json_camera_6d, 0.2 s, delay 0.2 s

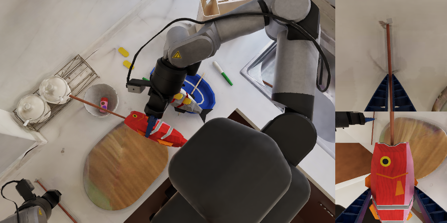R -47 49 842, -30 77 56, 29 -49 82, 77. L -426 328 997, -14 6 99, 70 -70 14, 5. Camera 1240, 0 -21 -98
{"right": {"position": [-0.047, 0.049, 0.842], "rotation": [-0.909, -0.411, 0.071, 0.286, -0.491, 0.823], "gripper": 0.077}, "left": {"position": [-0.426, 0.328, 0.997], "rotation": [-0.700, -0.711, -0.057, 0.700, -0.700, 0.142], "gripper": 0.005}}

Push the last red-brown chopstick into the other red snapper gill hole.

{"right": {"position": [-0.047, 0.049, 0.841], "rotation": [-0.909, -0.410, 0.071, 0.286, -0.491, 0.823], "gripper": 0.037}, "left": {"position": [-0.429, 0.311, 0.917], "rotation": [-0.698, -0.713, -0.068, 0.700, -0.699, 0.147], "gripper": 0.000}}
